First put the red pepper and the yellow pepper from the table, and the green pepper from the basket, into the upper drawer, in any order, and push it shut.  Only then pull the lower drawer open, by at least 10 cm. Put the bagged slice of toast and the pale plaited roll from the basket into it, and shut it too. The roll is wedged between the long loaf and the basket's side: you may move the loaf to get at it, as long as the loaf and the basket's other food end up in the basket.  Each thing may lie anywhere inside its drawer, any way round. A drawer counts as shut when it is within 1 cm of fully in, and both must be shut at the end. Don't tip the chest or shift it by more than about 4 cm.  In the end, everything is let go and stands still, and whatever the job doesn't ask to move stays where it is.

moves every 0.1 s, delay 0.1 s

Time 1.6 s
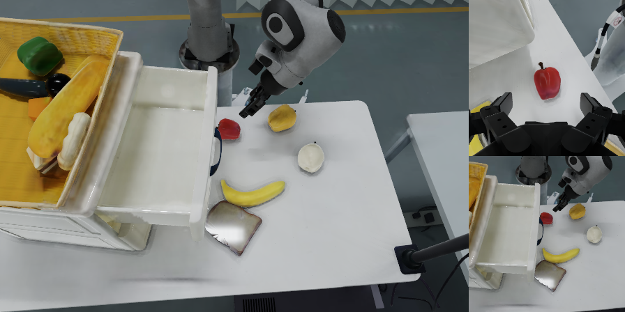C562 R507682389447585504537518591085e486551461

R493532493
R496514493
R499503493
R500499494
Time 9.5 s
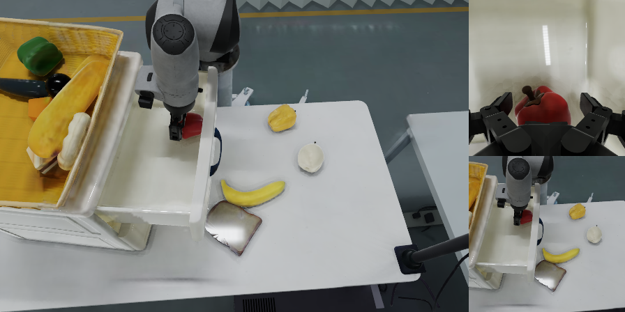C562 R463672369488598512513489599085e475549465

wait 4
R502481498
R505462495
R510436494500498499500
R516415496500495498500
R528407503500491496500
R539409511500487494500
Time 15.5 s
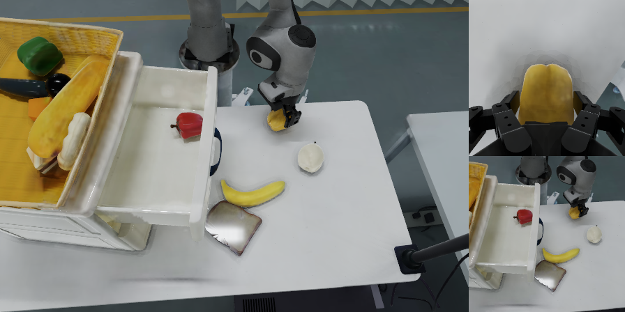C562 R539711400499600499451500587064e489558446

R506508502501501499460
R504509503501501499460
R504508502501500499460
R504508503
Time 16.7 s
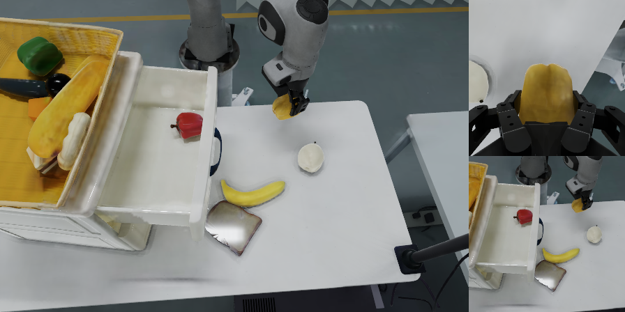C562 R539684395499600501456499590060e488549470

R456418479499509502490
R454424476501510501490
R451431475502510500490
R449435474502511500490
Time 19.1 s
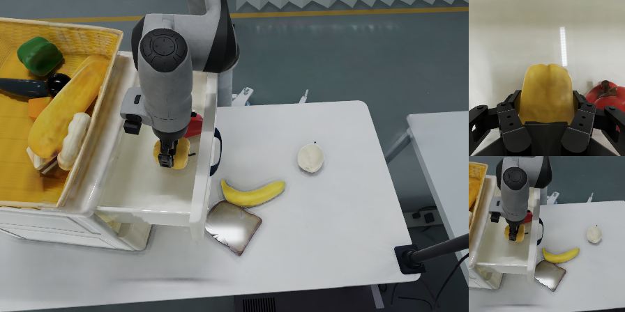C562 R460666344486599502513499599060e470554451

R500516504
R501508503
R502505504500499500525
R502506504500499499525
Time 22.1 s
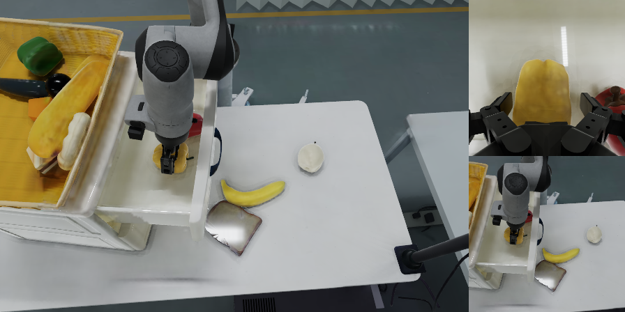C562 R460672345485599502512500599085e470555450

R506435501500502499500
R508416501499504498500
R504405504498507495500
R499404508498509494500
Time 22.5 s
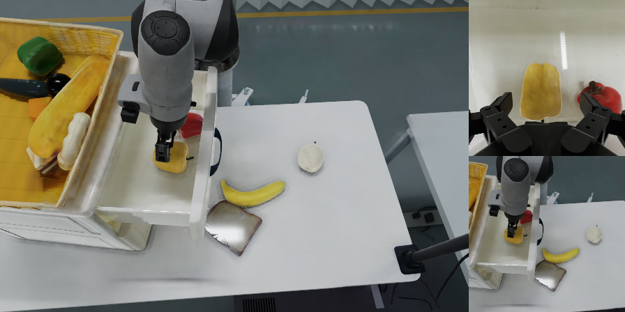C562 R459655346483598502514501599085e473552457

R488410514498512493500
R477417517498514492500
R464426521498516491500
R456433523498517490500
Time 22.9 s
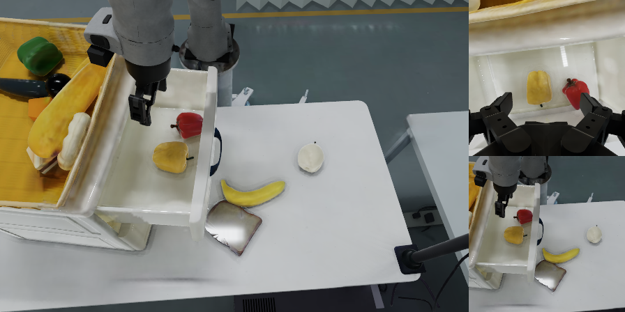C562 R455626352484599501526503596085e476548470

R447442525498517490500
R441449526498517490500
R435459527498516491500
R432466527497516491500
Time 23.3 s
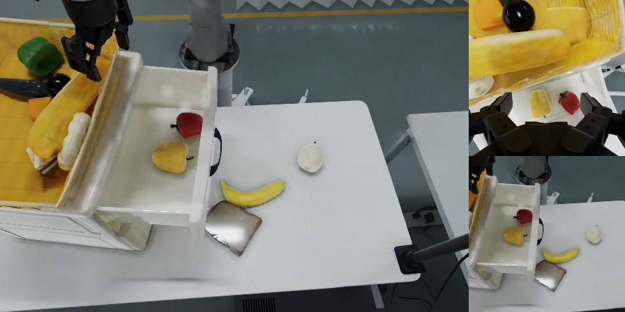C562 R439609361488599502542503591085e477547476

R430473527497515491500
R428477526498514491500
R427482526498512491500
R425485524498511492500
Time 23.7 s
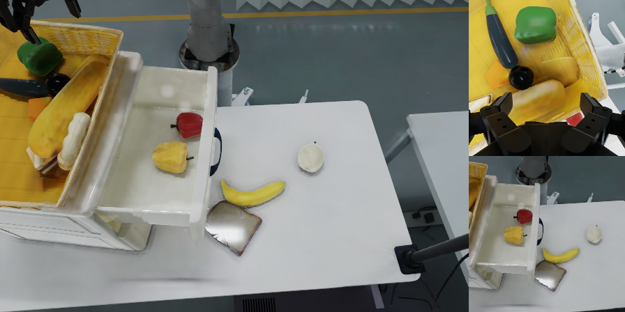C562 R413598375493600502559503581085e474547479

R434499516498507493500
R442511509498504493500
R462525498499501494500
R476533491498500495500
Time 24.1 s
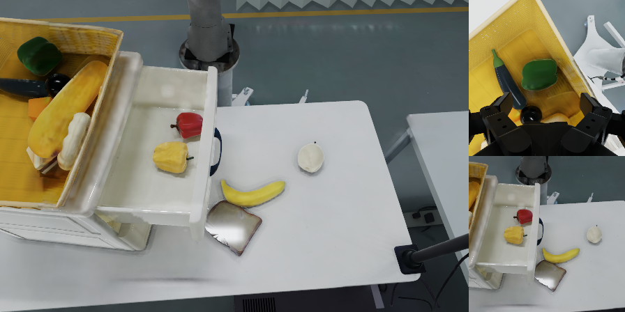C562 R393597386496600502566501575085e470547478

R489527485498499496500
R496518485497499496500
R499509487497499496500
R500504488496499497500
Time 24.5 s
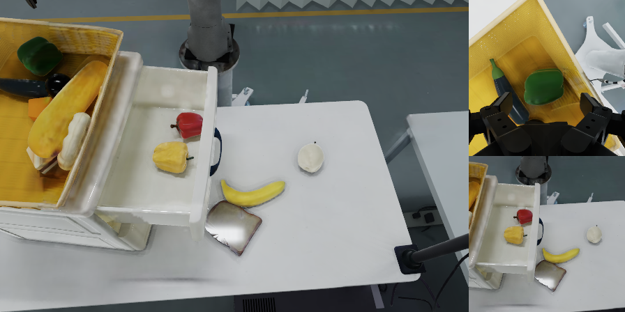C562 R389603386497600503566499575085e468548475

R500503489496499497500
R500503489497499497500
R499503491498499497500
R497504494
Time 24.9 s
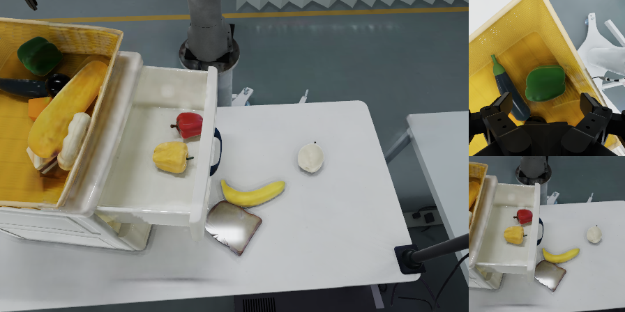C562 R389603385498600501566500576085e468548475

R496503495
R496501496
R498498497
R499497498
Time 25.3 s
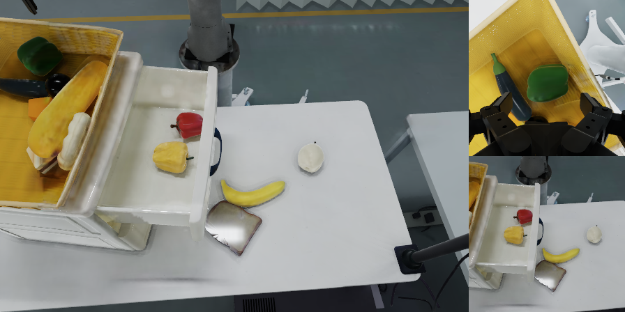C562 R389605384500600500565500576085e467548474

R501497499
R501498501
R502499502
R501500503
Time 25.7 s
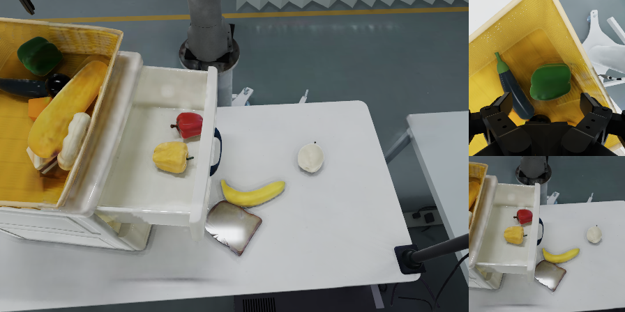C562 R388604383500600500565500576085e466548474

R501500502
hold
hold
hold
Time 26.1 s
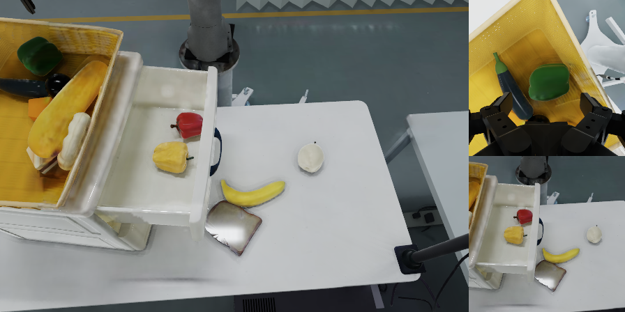C562 R389604383500600500565499576085e466548474

hold
R501501500500509501500
R501502500500518501500
R502503500500530501500
R503505500500538501500
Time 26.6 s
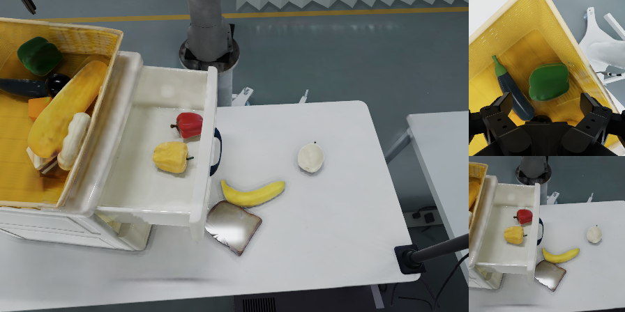C562 R389604383500600500572499570085e466548474

R503506500500543501500
R503507501500544501500
R503509501500545501500
R503509502500545501500
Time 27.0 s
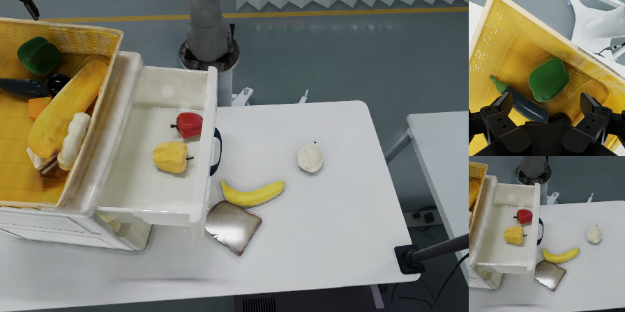C562 R389604383501600501594499535085e467548474

R503510502499545501500
R502510501499545501500
R502509501499543501500
R503509501499542501500
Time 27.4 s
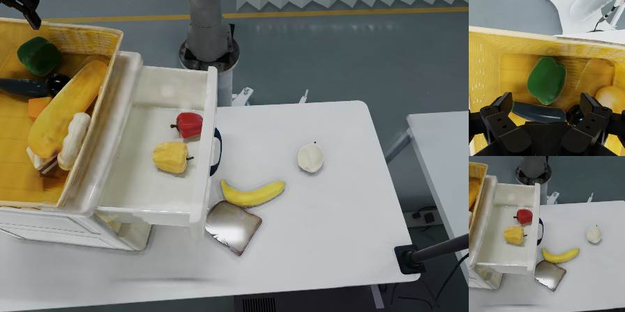C562 R390606383501600501599499490085e467548474

R503518501499532501500
R503528500499522501500
R503541501499513501500
R504551501499508501500
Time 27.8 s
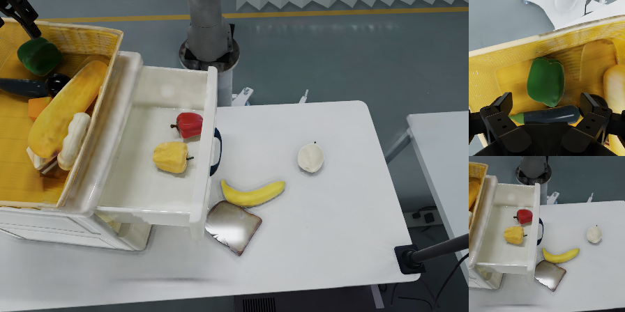C562 R390610383501600502592500461085e467548473

R504551502499505501500
R504548502498504501500
R504532502498503501500
R504518502498503501500
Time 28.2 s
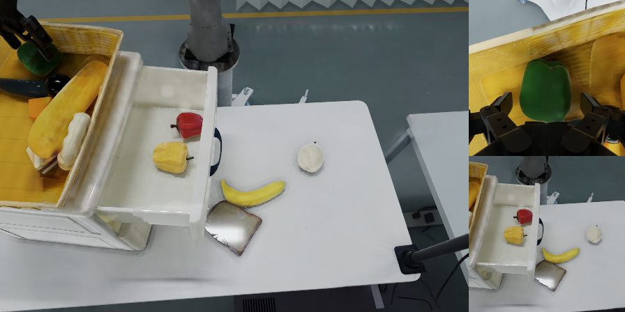C562 R390623383501600502591499459085e466548473

R504507502498503502460
R503503501498503502460
R503502501498503502460
R504502502499502501460
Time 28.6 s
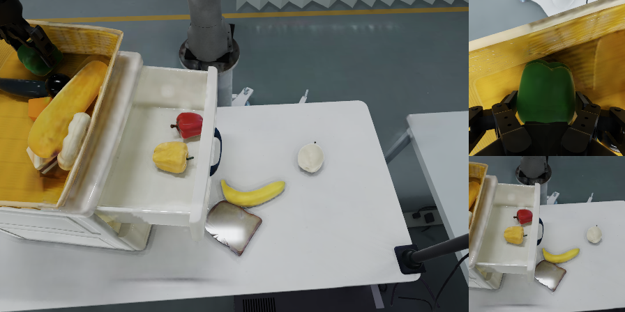C562 R389626383501600501591500458064e466548473

R505503503499501501460
R505503503500501500460
R505503503500500500460
R504504503
